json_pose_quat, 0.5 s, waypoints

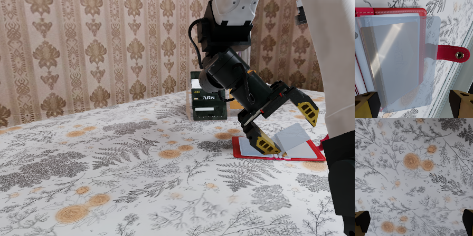R 267 -226 171, 18 7 -98, 34 -94 -1, 92. L 211 44 41, -58 -42 -69, -54 -44 72, 70. Camera -8 536 228, 69 -65 -30, -69 -73 0
{"right": {"position": [0.267, -0.226, 0.171], "rotation": [0.022, -0.980, -0.172, -0.095], "gripper": 0.092}, "left": {"position": [0.211, 0.044, 0.041], "rotation": [0.345, 0.828, -0.402, -0.185], "gripper": 0.070}}

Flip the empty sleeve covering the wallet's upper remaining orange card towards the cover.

{"right": {"gripper": 0.091}, "left": {"position": [0.203, 0.058, 0.081], "rotation": [0.215, 0.863, -0.443, -0.114]}}
